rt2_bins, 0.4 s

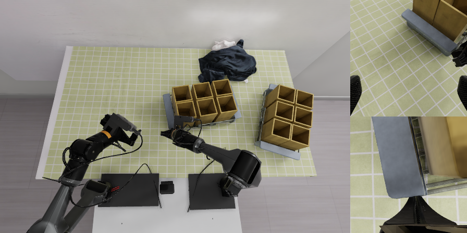R 255 -42 58, 35 9 -93, -7 -99 -13, 0. L 241 150 250, 56 -43 -71, -61 -79 -1, 99. Camera 3 0 982, 35 -5 -94, -4 -100 4

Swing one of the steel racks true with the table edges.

0 146 142 128 127 128 113 255 128 128 128 128 128 128 0
